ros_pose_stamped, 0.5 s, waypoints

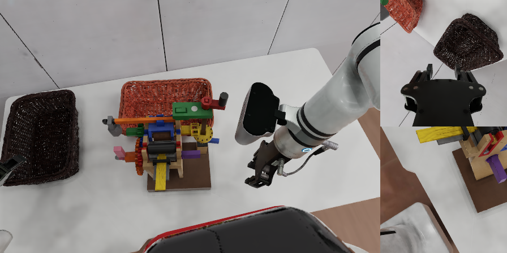R 238 -123 267, -2 24 -97, 87 -47 -14, 32. L 353 368 267, 69 -17 -70, -33 79 -52, 41. Camera 112 38 792, 44 -10 -89, -21 -98 0
right_pose: {position: {x: 0.2379, y: -0.1233, z: 0.2667}, orientation: {x: -0.855, y: -0.504, z: -0.053, w: 0.112}}
right_gripper: {position: 0.0317}
left_pose: {position: {x: 0.3534, y: 0.3679, z: 0.2667}, orientation: {x: -0.261, y: 0.884, z: -0.196, w: 0.335}}
left_gripper: {position: 0.0415}

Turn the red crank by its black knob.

right_pose: {position: {x: 0.3747, y: -0.1184, z: 0.3676}, orientation: {x: -0.807, y: -0.467, z: -0.315, w: 0.178}}
right_gripper: {position: 0.0330}
left_pose: {position: {x: 0.3532, y: 0.3679, z: 0.2665}, orientation: {x: -0.261, y: 0.884, z: -0.197, w: 0.335}}
left_gripper: {position: 0.0418}
